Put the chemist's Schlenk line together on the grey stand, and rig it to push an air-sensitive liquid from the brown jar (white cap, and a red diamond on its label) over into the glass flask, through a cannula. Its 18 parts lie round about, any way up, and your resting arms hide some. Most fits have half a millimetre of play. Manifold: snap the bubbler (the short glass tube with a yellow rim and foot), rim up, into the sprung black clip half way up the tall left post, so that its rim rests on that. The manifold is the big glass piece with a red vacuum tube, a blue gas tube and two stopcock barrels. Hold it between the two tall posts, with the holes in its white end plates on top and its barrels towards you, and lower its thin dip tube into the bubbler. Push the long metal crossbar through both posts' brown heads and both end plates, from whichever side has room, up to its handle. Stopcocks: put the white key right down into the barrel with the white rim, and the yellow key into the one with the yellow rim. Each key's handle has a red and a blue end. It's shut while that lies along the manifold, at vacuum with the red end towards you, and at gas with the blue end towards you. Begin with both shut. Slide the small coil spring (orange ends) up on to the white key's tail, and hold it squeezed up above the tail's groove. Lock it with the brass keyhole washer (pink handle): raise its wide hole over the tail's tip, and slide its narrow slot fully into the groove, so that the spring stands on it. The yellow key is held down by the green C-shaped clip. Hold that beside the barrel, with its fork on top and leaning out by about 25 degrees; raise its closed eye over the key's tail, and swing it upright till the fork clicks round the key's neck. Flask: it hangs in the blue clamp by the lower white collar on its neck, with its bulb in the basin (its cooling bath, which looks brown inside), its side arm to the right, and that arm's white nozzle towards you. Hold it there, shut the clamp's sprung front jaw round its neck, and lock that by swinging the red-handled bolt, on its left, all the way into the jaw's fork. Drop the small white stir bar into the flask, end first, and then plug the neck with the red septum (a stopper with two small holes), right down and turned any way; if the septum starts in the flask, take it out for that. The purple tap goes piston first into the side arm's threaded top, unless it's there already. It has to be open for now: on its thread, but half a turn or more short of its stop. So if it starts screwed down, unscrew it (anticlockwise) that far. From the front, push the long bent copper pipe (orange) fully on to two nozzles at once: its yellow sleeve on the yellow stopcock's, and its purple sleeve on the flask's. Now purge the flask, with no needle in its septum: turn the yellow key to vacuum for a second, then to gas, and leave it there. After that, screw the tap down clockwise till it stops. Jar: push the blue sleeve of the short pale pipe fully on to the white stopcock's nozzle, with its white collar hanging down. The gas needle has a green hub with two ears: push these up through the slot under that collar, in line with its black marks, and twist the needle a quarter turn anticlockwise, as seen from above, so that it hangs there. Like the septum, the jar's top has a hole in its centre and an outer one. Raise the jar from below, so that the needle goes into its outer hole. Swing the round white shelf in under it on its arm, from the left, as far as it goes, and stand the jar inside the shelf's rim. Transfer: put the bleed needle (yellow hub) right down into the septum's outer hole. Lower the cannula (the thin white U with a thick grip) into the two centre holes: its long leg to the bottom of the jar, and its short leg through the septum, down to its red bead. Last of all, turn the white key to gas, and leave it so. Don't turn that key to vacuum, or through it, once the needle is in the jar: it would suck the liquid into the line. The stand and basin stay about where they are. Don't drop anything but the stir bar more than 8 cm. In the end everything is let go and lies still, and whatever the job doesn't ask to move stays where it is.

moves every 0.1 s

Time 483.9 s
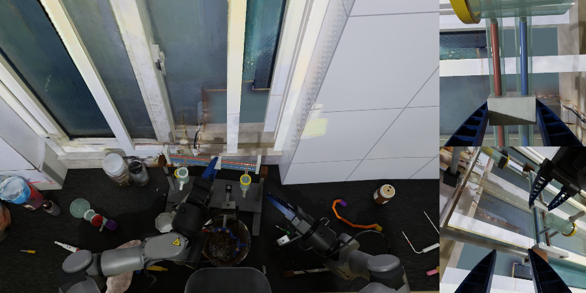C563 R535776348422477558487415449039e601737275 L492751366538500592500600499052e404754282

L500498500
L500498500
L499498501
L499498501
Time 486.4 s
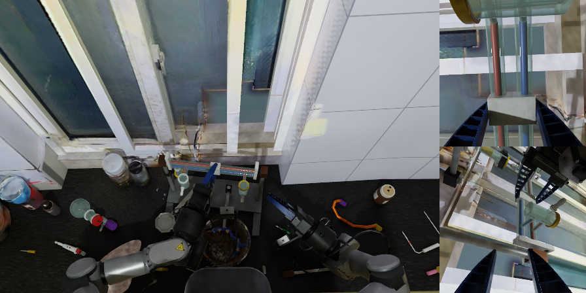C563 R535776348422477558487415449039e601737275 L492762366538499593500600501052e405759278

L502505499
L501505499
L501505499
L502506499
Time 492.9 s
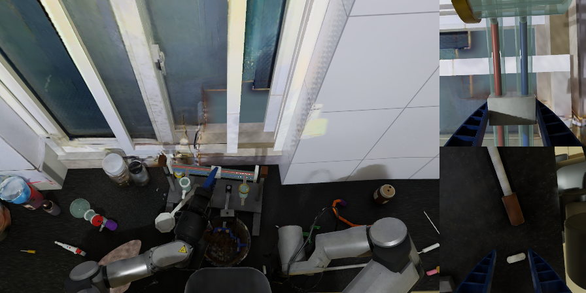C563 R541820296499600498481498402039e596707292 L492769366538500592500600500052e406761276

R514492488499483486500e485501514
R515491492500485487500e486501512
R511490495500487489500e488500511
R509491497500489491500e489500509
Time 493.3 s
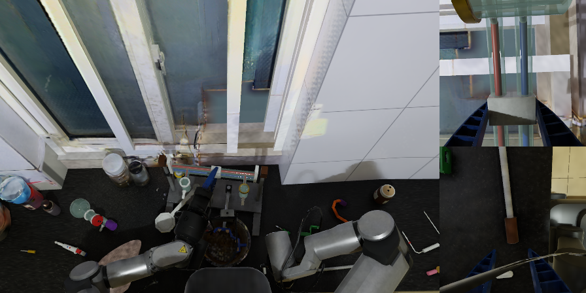C563 R549816293520598501504500400039e590707297 L492769366538500592500600500052e406761276

R506493499500492494500e492500506
R503496500500495497500e496500503
Re498501502
hold
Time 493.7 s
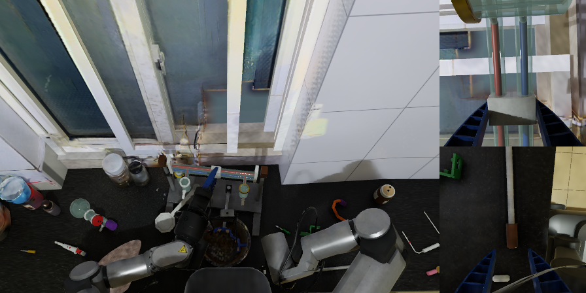C563 R550815293525597502510500400039e588707298 L492769366538500592500600500052e406761276

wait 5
R503512501e500510500
R509535502500500499500e501528498
R513542497e501533497
R509524493e500519497
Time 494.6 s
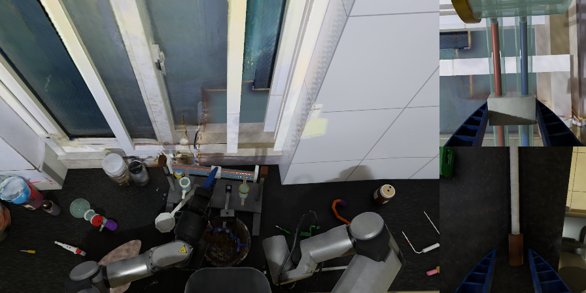C563 R553825294525597503511500401039e588715297 L492769366538500592500600500052e406761276

R504507496
hold
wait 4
R501503500
R501505500500500499500
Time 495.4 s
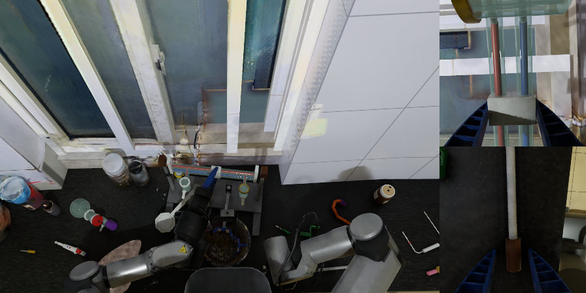C563 R553827293525597502511500401039e589717297 L492769366538500592500600500052e406761276

R502506499
R503506499e506515492
R502504499e507513491
R501502499
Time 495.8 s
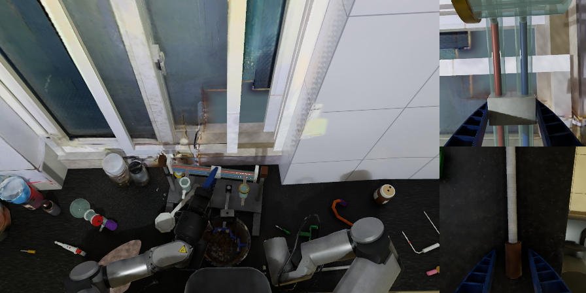C563 R554829293526597503511500401039e590720295 L492769366538500592500600500052e406761276

R501501499500501500461
R501501499500501500461
R501498498500501500476
R500498499500501500484
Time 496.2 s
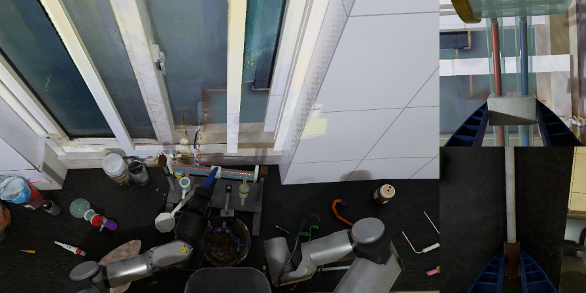C563 R554829293526597502510500401018e590720295 L492769366538500592500600500052e406761276

R500499500500500500483
R501499501500500500483
R501485501
R501470501
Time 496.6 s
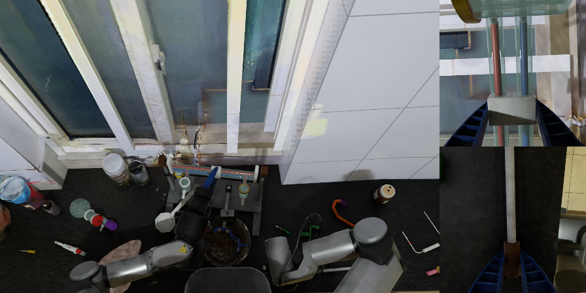C563 R554825292526597501510499401018e591718295 L492769366538500592500600500052e406761276

R499467503
R499471504
R500483503
R500494503
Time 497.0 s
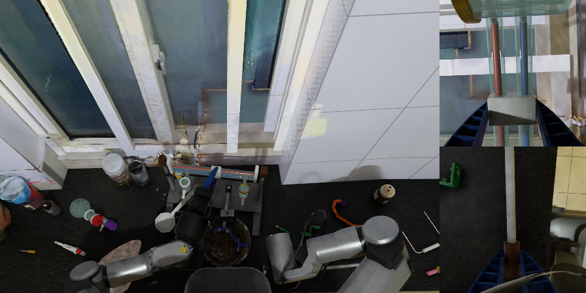C563 R554816293526597502510499401018e593711294 L492769366538500592500600500052e406761276

hold
hold
R500495518505502501490e503495497
R500480562517505506490e513484488
R508454615532508510490e524470474
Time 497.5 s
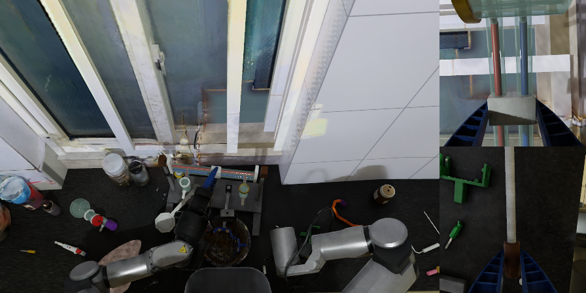C563 R553813303521597511508509401018e595709292 L492769366538500592500600500052e406761276

R526420644543510509490e529463463
R522442588527507505490e517477476
R529429575526505503490e514478474
R537408582531504501490e515476468
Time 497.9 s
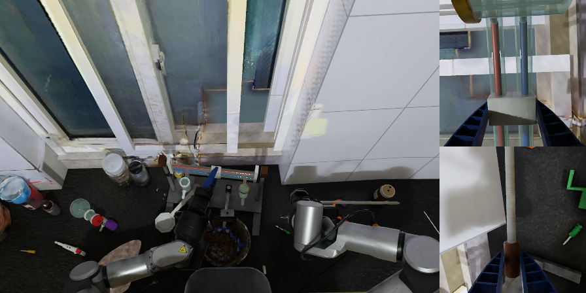C563 R559788346513585551496552414018e604698281 L492769366538500592500600500052e406761276

R539413568527504499490e512479472
R516463524510502500490e505491487
R504491505
R500498501
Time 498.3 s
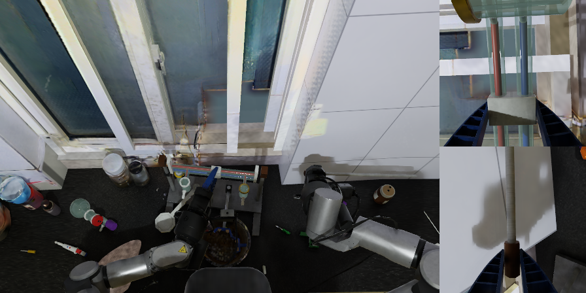C563 R568766363515571568493570429018e607693274 L492769366538500592500600500052e406761276

R500498501
R500498501
R500498501
hold
hold
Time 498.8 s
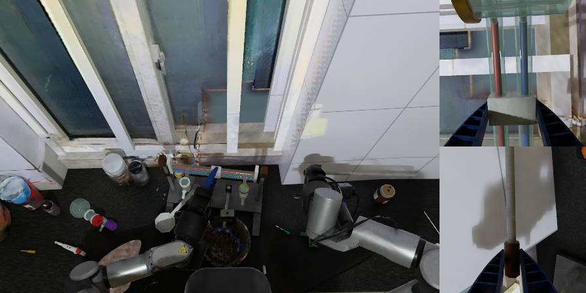C563 R568766363515571569493570429018e608693274 L492769366538500592500600500052e406761276

R504500500501501501490e502500497
R514501499501506506490e505499489
R528502496502512511490e509498479
R544500494504518515490e511495469
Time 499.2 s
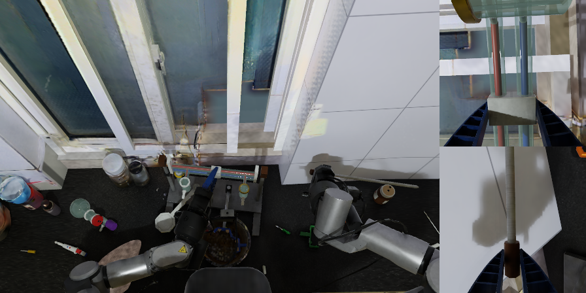C563 R575765363514571569475570433018e610692268 L492769366538500592500600500052e406761276

R557496491505522518490e511490461
R569489487507525519490e508483455
R578479484509526518490e502476452
R582469479511526516490e495468453
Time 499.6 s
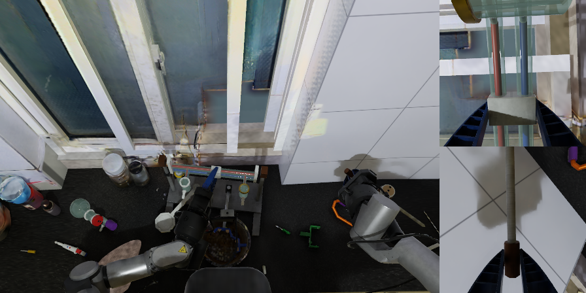C563 R598760360517569570440564452018e613686253 L492769366538500592500600500052e406761276

R580456478513525514490e485459457
R572446477513521511490e475451466
R559438480512517508490e467449476
R540435487511512505490e461450488
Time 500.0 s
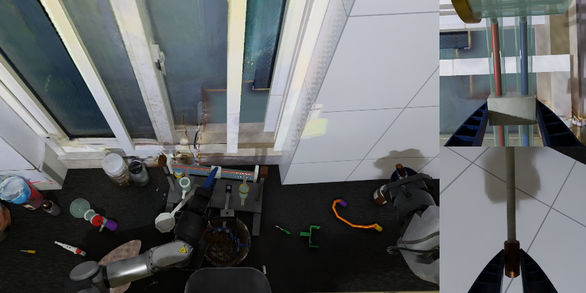C563 R626738354527559576417554487018e605668238 L492769366538500592500600500052e406761276

R519436496509507503490e457452500
R501445504506503502490e455457510
R487455511503500502490e456465517
R478469514500497502490e459472521
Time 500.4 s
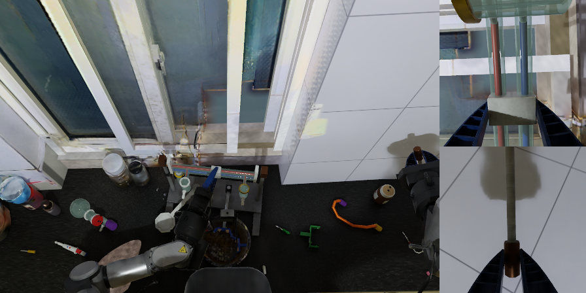C563 R626712356526552581412548497018e586649240 L492769366538500592500600500052e406761276

R475480514499496502490e466480521
R479490512498497501490e474487518
R487497507498498500490e484493512
R495500502e494498505
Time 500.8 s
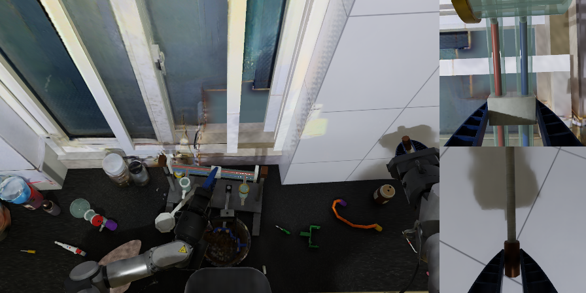C563 R618708360522554581412546493018e576644246 L492769366538500592500600500052e406761276

hold
hold
hold
hold
R502502500500500502490e501501501
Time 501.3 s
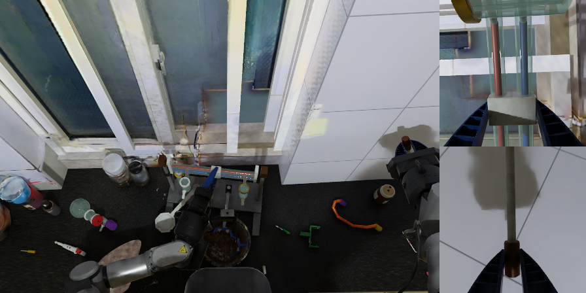C563 R618708360521554581412546493018e576645246 L492769366538500592500600500052e406761276

R503505500502501508490e508503501
R507510499505502515490e517508499
R509514499507503523490e526513497
R511517499509504528490e533519497
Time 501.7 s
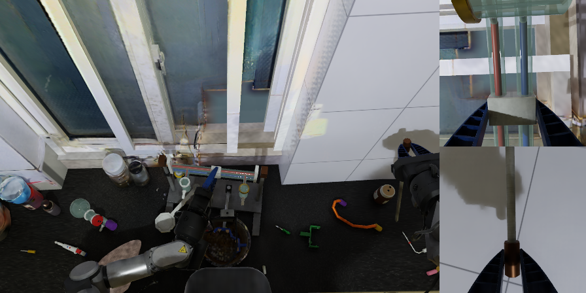C563 R620712360510552585402522498018e584649246 L492769366538500592500600500052e406761276

R513519499511504533490e537525496
R514522498512505537490e541531497
R516524497513505539490e541537498
R516526496514504540490e540543500
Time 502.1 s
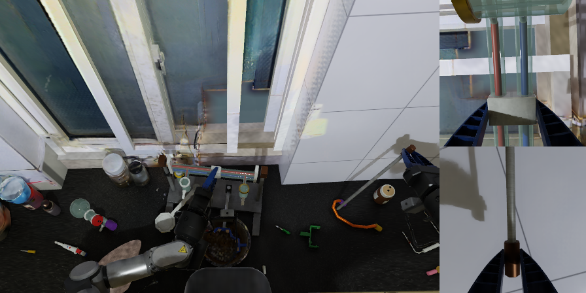C563 R625720360489537592406466503018e599662246 L492769366538500592500600500052e406761276

R517530494514505540490e538549502
R516533493515505539490e534553504
R512536491515504538490e529556506
R510539489513503535490e523557508
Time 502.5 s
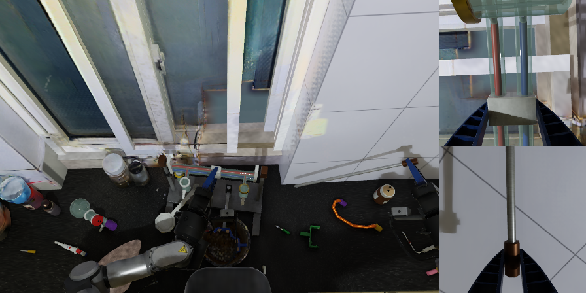C563 R631733357481509598440420496018e612683248 L492769366538500592500600500052e406761276

R505539489513502532490e517556510
R500537489513501529490e511555511
R496537488511500525490e506551510
R494535487509500521490e502545509
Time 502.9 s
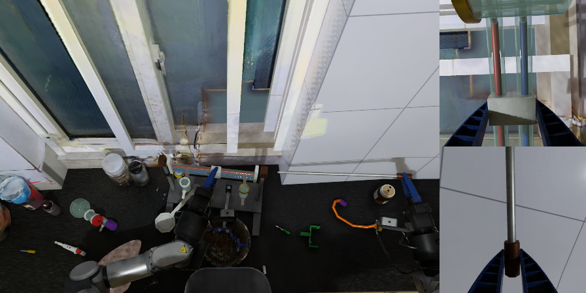C563 R632747352484486598476405482018e616704252 L492769366538500592500600500052e406761276

R491530489507500518490e499538509
R490523492506499514490e497530508
R491516495505499510490e497523506
R494509497503499506490e498514504
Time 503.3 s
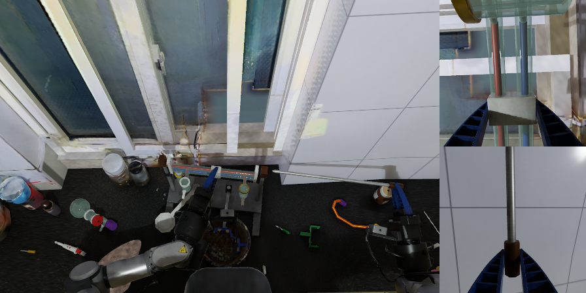C563 R629755348486476596495403475018e616716255 L492769366538500592500600500052e406761276

R497503499e499505502
hold
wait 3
R498500501 L500501500
R498500501500499499490 L501501499499501500490
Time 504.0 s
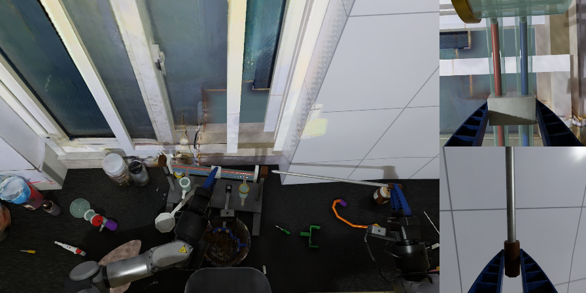C563 R628755348486475596496403474018e615717255 L492769366538499592500600500052e406761276

R498500501
hold
hold
hold
R497500501
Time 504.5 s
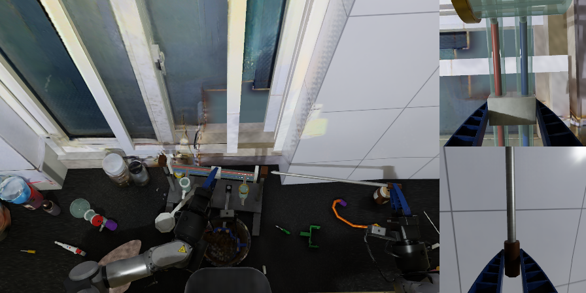C563 R628755349485475596495403474018e615717255 L492769366539500592500600499052e406761276

R495500501
R494500501
R496499500
R496499501
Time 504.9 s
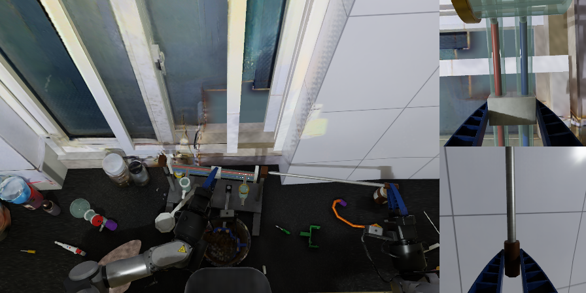C563 R626756349485475596495403474018e616716255 L492769366539500592500600500052e405761276

R496499501
R495499501
R497498501
R497498501
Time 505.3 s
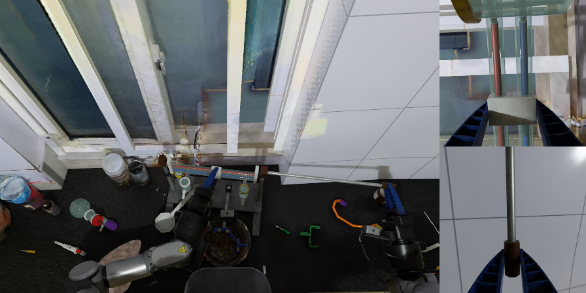C563 R624756349485475596495403475018e616716255 L492769366539500592500600500052e405761276

R496498501
R495499502
R496499501
R496499501
